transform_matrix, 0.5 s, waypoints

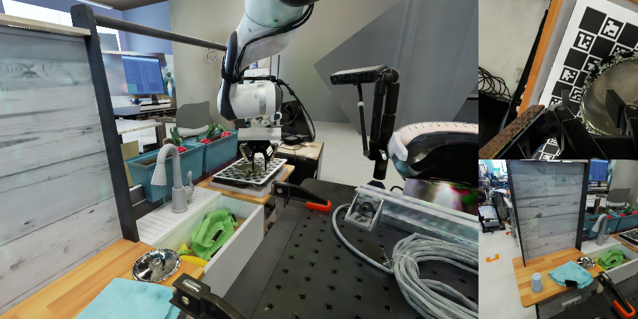R 561 -485 73, 1 -16 -99, 92 38 -5, 39. Camera 220 266 373, 47 -83 -31, -87 -50 0
matrix: -0.383 0.924 0.011 0.561 0.911 0.379 -0.164 -0.485 -0.156 -0.052 -0.986 0.073; gripper: 0.039

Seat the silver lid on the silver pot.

matrix: -0.372 0.928 0.009 0.554 0.915 0.368 -0.165 -0.403 -0.157 -0.053 -0.986 0.126; gripper: 0.038
